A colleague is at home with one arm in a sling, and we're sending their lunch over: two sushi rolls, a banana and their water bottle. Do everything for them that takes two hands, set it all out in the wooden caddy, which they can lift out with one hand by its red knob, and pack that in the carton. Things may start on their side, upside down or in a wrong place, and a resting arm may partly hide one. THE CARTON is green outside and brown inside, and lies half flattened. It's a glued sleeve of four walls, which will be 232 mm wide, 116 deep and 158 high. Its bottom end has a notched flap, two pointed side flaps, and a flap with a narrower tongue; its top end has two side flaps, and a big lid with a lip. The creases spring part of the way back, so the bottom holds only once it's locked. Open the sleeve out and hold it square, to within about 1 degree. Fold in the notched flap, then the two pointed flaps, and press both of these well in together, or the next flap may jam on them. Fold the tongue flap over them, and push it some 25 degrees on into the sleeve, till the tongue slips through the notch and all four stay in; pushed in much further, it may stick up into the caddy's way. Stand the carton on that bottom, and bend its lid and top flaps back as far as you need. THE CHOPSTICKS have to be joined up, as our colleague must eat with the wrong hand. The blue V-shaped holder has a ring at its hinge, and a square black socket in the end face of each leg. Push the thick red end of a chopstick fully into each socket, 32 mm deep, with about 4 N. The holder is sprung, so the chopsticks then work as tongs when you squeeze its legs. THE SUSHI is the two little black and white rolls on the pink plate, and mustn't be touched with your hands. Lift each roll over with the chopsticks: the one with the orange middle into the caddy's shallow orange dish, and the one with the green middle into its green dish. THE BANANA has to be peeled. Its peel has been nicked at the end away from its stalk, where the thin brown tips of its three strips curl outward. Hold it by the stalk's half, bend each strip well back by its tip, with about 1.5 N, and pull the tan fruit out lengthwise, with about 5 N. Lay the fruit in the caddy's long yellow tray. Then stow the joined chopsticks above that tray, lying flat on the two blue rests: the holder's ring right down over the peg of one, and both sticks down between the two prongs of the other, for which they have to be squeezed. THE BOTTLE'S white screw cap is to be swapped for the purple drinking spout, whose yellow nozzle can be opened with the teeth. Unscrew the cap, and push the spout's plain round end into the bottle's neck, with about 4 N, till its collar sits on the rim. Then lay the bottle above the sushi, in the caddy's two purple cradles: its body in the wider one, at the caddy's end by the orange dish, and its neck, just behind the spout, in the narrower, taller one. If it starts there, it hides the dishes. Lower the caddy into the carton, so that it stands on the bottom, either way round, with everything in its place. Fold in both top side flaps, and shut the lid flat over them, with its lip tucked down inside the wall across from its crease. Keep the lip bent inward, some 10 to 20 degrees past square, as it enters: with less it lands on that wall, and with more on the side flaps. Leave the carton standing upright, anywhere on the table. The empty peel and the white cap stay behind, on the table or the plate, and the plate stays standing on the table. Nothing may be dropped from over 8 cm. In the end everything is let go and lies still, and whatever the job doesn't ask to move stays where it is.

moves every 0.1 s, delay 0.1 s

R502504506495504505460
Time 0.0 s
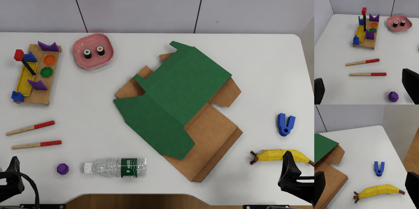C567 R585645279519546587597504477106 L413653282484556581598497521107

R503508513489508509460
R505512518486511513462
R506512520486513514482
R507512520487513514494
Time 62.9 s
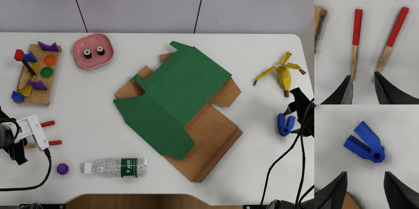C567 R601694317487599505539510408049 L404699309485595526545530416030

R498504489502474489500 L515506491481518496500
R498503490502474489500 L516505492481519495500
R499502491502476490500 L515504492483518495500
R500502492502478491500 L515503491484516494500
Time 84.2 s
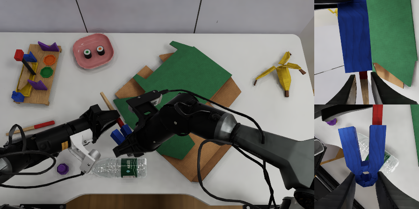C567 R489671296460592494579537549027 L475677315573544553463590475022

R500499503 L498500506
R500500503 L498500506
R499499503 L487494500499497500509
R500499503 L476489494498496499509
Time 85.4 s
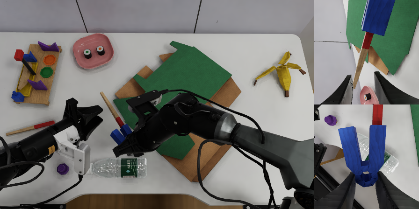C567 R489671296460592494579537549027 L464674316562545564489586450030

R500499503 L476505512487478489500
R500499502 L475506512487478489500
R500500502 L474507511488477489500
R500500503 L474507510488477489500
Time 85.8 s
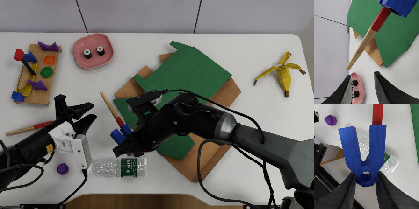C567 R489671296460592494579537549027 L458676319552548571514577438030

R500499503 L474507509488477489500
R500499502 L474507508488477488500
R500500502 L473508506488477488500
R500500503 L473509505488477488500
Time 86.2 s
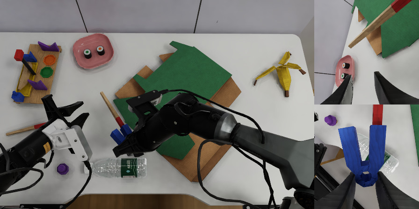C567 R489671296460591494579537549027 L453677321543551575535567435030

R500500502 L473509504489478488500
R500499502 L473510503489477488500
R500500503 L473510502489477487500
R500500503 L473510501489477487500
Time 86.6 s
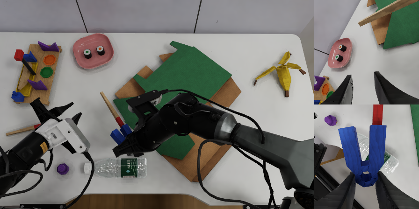C567 R489671296460591494579537549027 L446680322531555577560551439030

R500499502 L473510500490477487500
R500499503 L473510499490477488500
R500500503 L479507500493484492500
R500500502 L481506499493485493500
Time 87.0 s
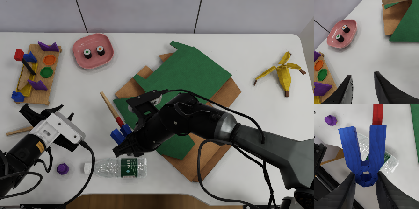C567 R489671296460591494579537549027 L440682322522560577578537449030

R500499502 L482506499494486493500
R500499502 L482507499494486493500
R500500503 L486504500495489495500
R500500502 L488504499496490495500
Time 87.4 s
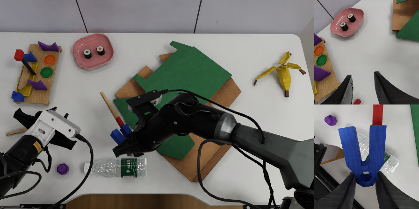C567 R489671296460591494579537549027 L436684322518562576586528457030

R500499502 L487505499496490496500
R500500503 L487504499496489495500
R500500502 L486505498495489495500
R500499502 L487505498495489495500
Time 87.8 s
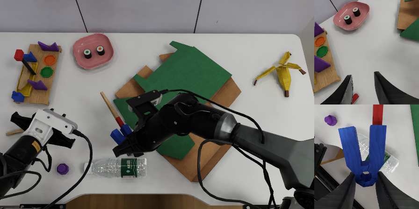C567 R489671296460591494579537549027 L434685322514564575591522464030

R500499502 L489503499497492497500
R500500502 L492501500498495499500
R500500503 L494500501499497500500
R500499502 L494500501
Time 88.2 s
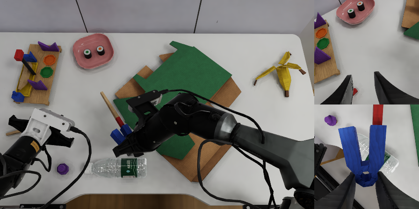C567 R489671296460591494579537549027 L432686321512566575593519468030

R500499502 L495500501
R500500503 L495500501
R500500502 L495500501
R500499502 L495500501
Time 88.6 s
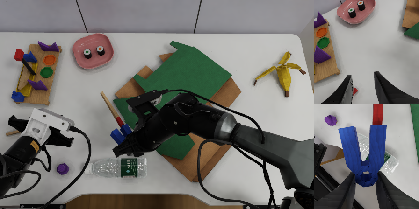C567 R489671296460591494579537549027 L432686321512566575593518469030

R500499502 L495500501
R500500502 L495500501
R500500502 L495500501
R500500502 L496500501
R500500502 L496500501
R500499502 L496500501
R500500502 L495500501
R500500502 L495500501
R500500502 L496500501
R500499502 L497500501
R500499502 L497500501
R500500502 L497500501
R500500502 L497500501
R500500502 L497500501
R500499502 L497499501
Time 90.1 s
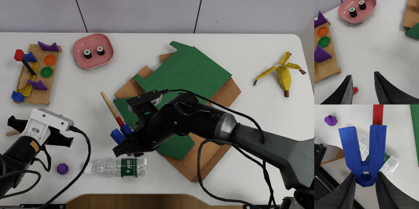C567 R489671296460591494579537549027 L432686321511566574593519469030

L498499501
L499498501
L494501500498493496500
L488504498495487492500
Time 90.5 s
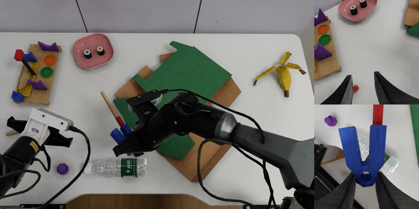C567 R489671296460591495579538549027 L431686321510567574594518470030

L483506496493482489500
L482507495493479487500
L482507495493479487500
L483507495493479487500
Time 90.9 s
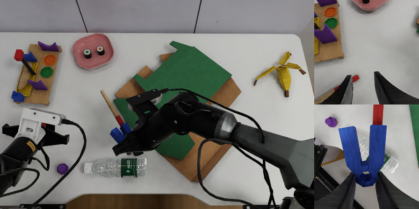C567 R489671296460591495579538549027 L425689319503572569599505490030

L484507494493478487500
L485508494493478487500
L485509493492478487500
L486509493492478487500
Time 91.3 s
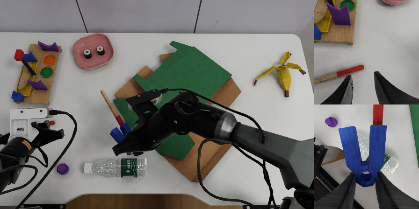C567 R489671296460591495579538549027 L420691318498577563599492514030

L487509493492478487500
L488509493492479486500
L489508494492479486500
L490508494492479487500
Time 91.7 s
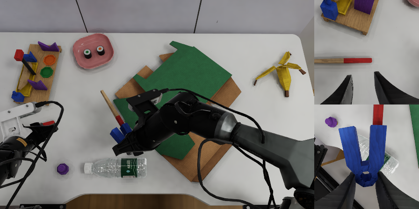C567 R489671296460591495579538549027 L416693316494582557591481536030

L492507495492480487500
L492507495491479487500
L492507496491479487500
L493507496491478486500
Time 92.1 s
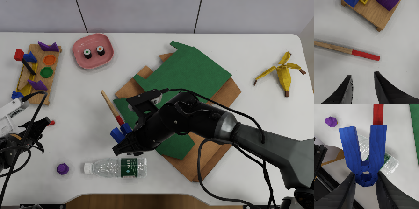C567 R489671296460591495579538549027 L412695314494588547576473560030

L494506497492479486500
L494505498491479486500
L495505499491479486500
L495505500491479487500
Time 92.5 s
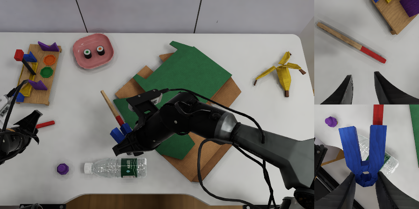C567 R489671296460591495579538549027 L410697314497592539558470576030

L495504501491479487500
L495504502491479486500
L495503503491480486500
L495503504490480486500
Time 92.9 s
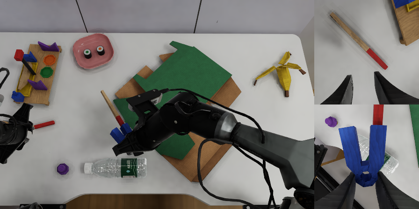C567 R489671296460591495579538549027 L407698315503596529531472591030

L494503505490480486500
L494503506490480485500
L493503507490480485500
L493503507490481485500
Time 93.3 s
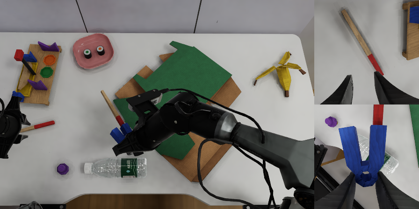C567 R489671296460591495579538549027 L403698318512597521507478597030

L493503507490482486500
L494503506491484487500
L496503505492486489500
L496503504493489490500
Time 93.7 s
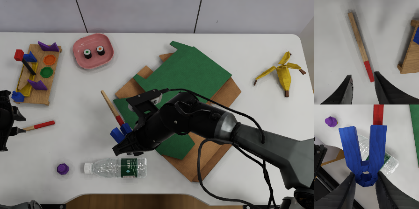C567 R489671296460591495579538549027 L400699320522596516486487598030

L496502504493490491500
L496502504494490491500
L496502504494490491500
L498502502495493494500
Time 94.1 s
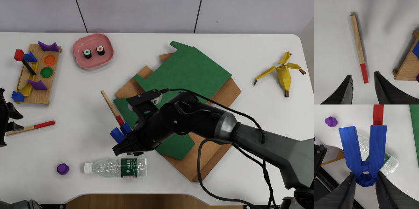C567 R489671296460591495579538549027 L398700322527595513476493597030

L500502500497496496500
L502501499498498498500
L502501499
L502502498
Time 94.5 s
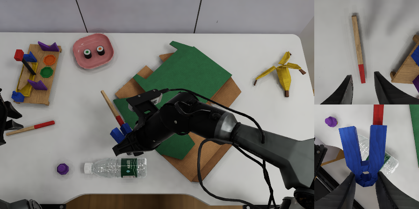C567 R489671296460591495579538549027 L397700322530595512472496596030

L502502498
L502501499
L502501499
L502501499
L502501499
L501501499
L501501499
hold
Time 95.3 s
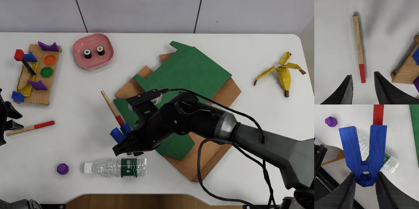C567 R489671296460591495579538549027 L397700322530595512471497596030

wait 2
L503512500
L505520501
L505520501
L504520502
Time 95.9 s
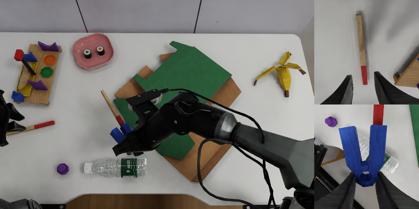C567 R489671296460591495579538549027 L399704321532594511470500595030

L505518502
L505517502
L504515501
L503511500
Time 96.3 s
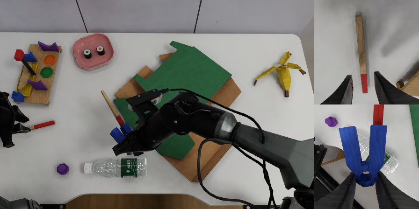C567 R489671296460591495579538549027 L400709322532594511469499595030

L503510500
L504510500
L504511500
L504512500
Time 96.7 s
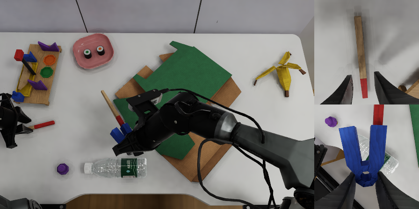C567 R489671296460591495579538549027 L400711322532594511469499595030

L503509500
L503506500
L502504499
L502503499500501501470
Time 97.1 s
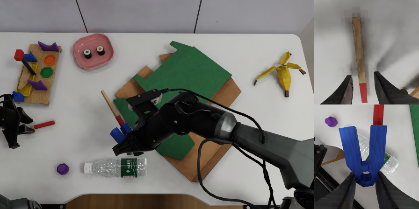C567 R489671296460591495579538549027 L400713323531594512469498595030

L502503499500501501470
L502503499500501501485
L501503498500501501493
L501503498500501501493
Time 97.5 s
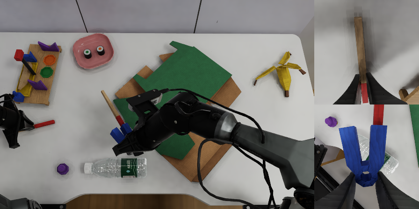C567 R489671296460591495579538549027 L401713323531594512470498595009

L501503499500501501493
L501503499
L501503498
L501503498
L501503499
L501503499
L501503498
L501503498
L501503499
L501503499
L501503498
L501503498
L501503499
L501503499
L501503499
L501503498
L501503498
L501503498
L502503498
L502503498
L502502498
L502502498
L502503498
L501503498
L501503498
L501503498
R502502515506497496490 L502492498
R505503530512495491490 L502482498
R505503527511496492490 L501483498
R506503531512496491490 L508476504502504501493
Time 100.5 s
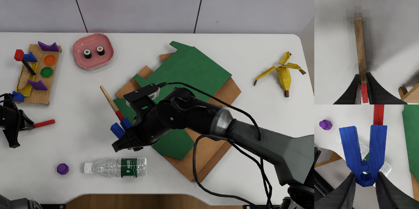C567 R489671302464593500579530554027 L401711323531594511469499595009

R507504535514495490490 L514470511504506501493
R505503527510496492490 L511474510504506501493
R506503525510496492490 L517477514505508501493
R506502524510496492490 L523479518507510502493
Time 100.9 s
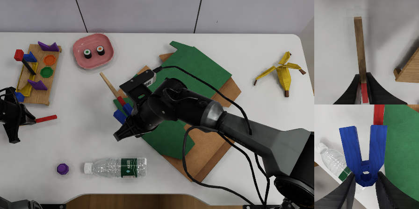C567 R490672311473596511578515561027 L405705325532594512474496596009

R505502527511495492490 L530477523509512502493
R504501521508496494490 L522481518507509501493
R504501522508496494490 L523481519508508501493
R505502524510496493490 L526479522509509501493
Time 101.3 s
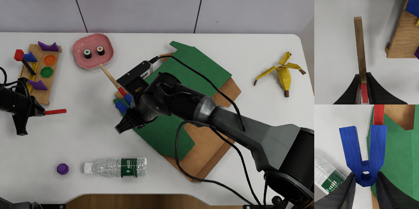C567 R491672319480596520576502565027 L414700331532594515486489598009

R505502528512495491490 L532476526510511501493
R505501521509496493490 L522479521508508501493
R504501522509496494490 L522479521509508501493
R505501524509496493490 L526478523509509501493
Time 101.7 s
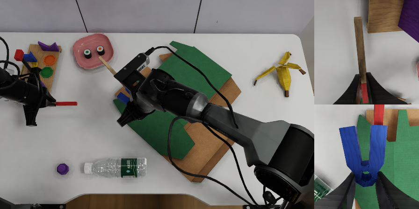C567 R492673326486595529573490568027 L422696337533593517496483598009

R505501529511495492490 L532475526510511501493
R504500522509496494490 L523479521509508500493
R504500522509496494490 L523480520508508500493
R504500524510496493490 L526480522509510500493
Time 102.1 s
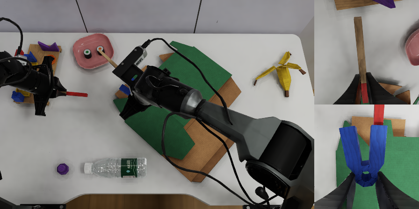C567 R493673333492592537569478569027 L431691344534591521507475597009

R504500529512495492490 L532477525510512501493
R503500522509496494490 L524483518507509501493
R502500523509496494490 L525484518507509501493
R502499526510495494490 L527483520507510501493
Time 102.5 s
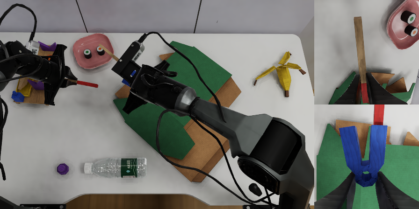C567 R494674340498589546563466569027 L440685351536590526517467593009

R502499529512495493490 L529482522508512501493
R501498523510496495490 L523485517506510501493
R499498514506497498490 L519487514506509501493
R498497506503498500490 L516488512505508501493
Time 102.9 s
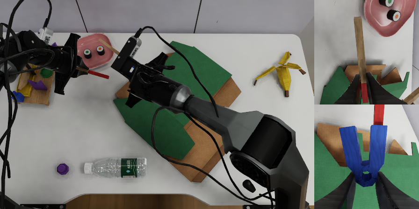C567 R495675347502584555557454568027 L449680358539588528526460588009

R498497503 L515488512505507502493
R498497502 L514489510504506502493
R498497502 L511491508504506502493
R498497502 L508492506503505501493
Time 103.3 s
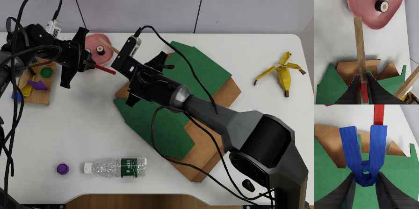C567 R495675347502584555557454568027 L454678361541587529532457584009

R498497502 L507493506503504501493
R498497502 L507492506503504501493
R499498501 L507492506503504501493
R500498501 L507492505503504501493
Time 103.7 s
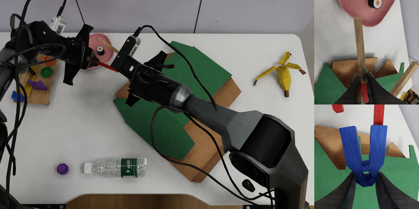C567 R494674348501583555557454568027 L457677363542586529534455583009

L505494504502504502493
L503495502502503502493
L500496501
L500496501
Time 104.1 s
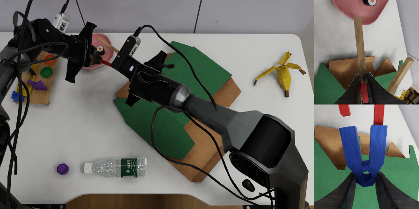C567 R494674348501583556557454568027 L458676363542586529536455582009

L499496501
L499496501
L499496501
L499496501
L499496501
L500496501
L500497500
L501497500
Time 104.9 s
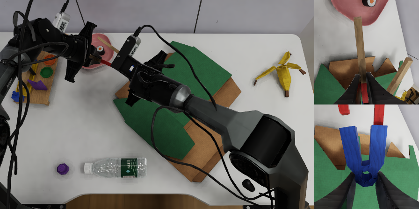C567 R494674348501583556557454568027 L458676364541586529537455581009

L500498500
L500498500
L500497500
L500498500
L500498500
L500497500
L500497500
L500498500
L500498500
L500498500
L500497500
L500497500
L500498500
L500498500
L503498500
L505498499
L508498498501501500493
L508498498
L505498499
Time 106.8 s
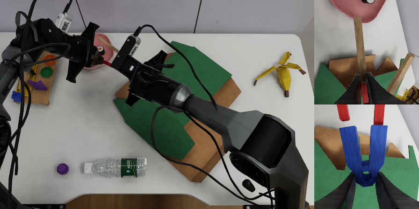C567 R494674348501583556557454568027 L460676363541586529539455580009

L502498501
L500498501
L500498501
L500498501
L500498501
L499498502
L499498502
L499498502
L499498501
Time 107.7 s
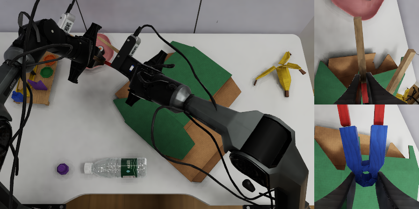C567 R494674348501583556557454568027 L461676363541586528540455580009

L499498501
L499498501
hold
hold
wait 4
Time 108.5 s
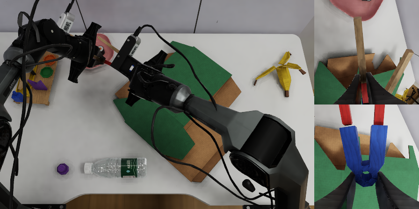C567 R494674348501583556557454568027 L461676363541586529539454580009

L500500500
L501500501
hold
hold
hold
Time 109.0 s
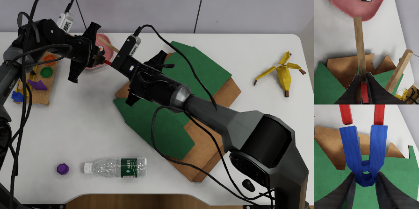C567 R494674348501583556557454568027 L460675363541586530539454580009

hold
L503500500
L504500499500501500493
L505501498
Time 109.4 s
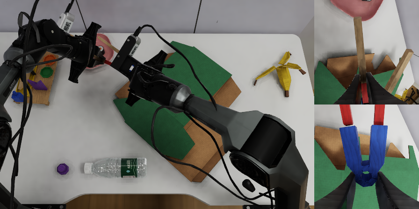C567 R494674348501583556557454568027 L461675363541586529539454580009

L505501498
L505501498
L505501497
L504501497
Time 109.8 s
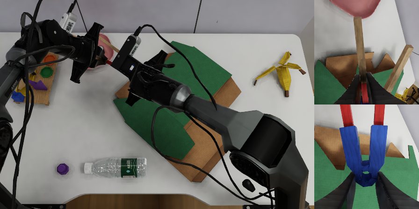C567 R494674348501583556557454568027 L462676363541586529540454579009

L503501498
hold
hold
hold
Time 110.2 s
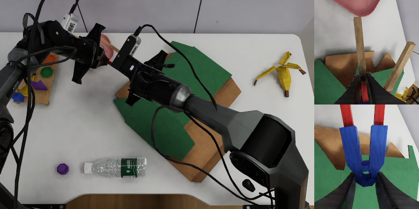C567 R494674348501583556557454568027 L463676362541586529539454580009

R498500500 L506501496500501499493
R497499500 L512501493
R496499501501500501490 L516501490499501498493
R496499501 L518503489497501498493
R497500501 L513503491497501498493
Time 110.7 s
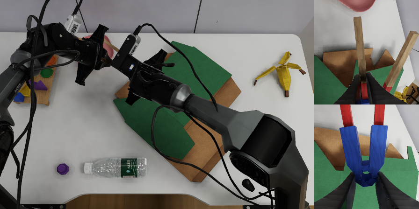C567 R494673348501583556556453568027 L466675361542586530539453579009

R496500501500500502490 L514503490497502498493
R494500501 L515503489497502498493
R493500501 L517503488497502498493
R493500500 L515503488496502498493
